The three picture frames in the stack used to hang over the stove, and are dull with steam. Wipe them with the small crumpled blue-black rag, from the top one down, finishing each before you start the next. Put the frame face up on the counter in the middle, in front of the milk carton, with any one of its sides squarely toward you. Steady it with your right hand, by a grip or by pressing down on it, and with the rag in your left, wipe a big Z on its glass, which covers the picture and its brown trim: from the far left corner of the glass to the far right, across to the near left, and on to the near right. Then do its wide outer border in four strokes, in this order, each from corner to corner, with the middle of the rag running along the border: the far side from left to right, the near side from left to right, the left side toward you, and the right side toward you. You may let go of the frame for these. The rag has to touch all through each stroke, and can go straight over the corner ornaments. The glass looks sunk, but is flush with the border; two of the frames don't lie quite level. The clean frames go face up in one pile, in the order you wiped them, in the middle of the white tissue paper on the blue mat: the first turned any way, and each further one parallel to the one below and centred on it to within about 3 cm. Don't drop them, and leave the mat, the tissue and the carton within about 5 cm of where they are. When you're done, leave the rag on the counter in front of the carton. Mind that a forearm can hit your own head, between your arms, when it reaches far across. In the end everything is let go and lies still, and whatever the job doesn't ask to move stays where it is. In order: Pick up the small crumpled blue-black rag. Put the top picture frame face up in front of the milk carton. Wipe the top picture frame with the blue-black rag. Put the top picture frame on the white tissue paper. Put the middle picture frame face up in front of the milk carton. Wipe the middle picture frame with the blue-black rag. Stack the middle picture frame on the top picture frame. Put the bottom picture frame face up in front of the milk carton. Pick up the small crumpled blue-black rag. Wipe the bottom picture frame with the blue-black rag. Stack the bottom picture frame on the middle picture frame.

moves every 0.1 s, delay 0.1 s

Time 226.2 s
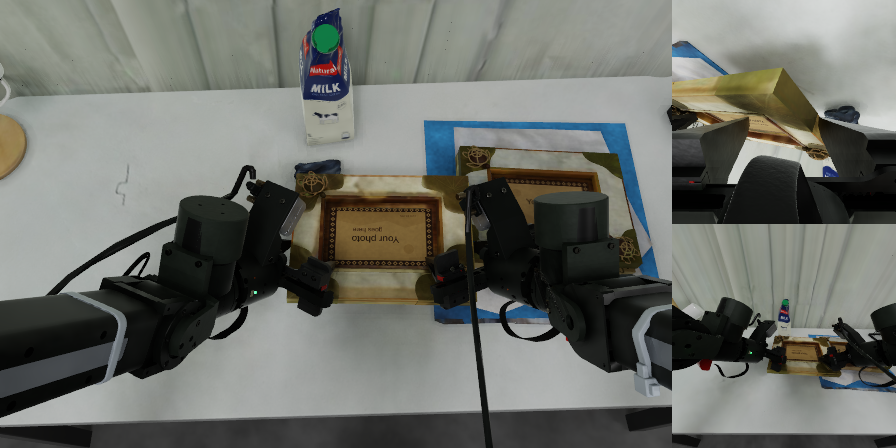C564 R536654316455574551412474460067 L494652315553569549419525553067

R500486501501486512500 L565483490501522488500
R500486502501486512500 L564483489502522488500
R500486503501486512500 L564483489502522488500
R500487503501487512500 L564483489501523488500
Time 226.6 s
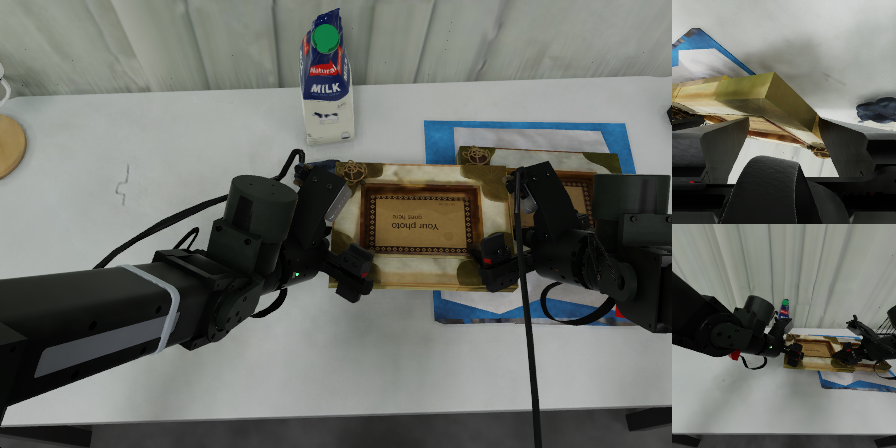C564 R549654320455575548412474460067 L506652319558567545424525560067

R500487503500487513500 L564482488501523488500
R500487503500488513500 L564482487501523488500
R500487503501488513500 L564482487502522488500
R500488504501488513500 L563482486501522488500
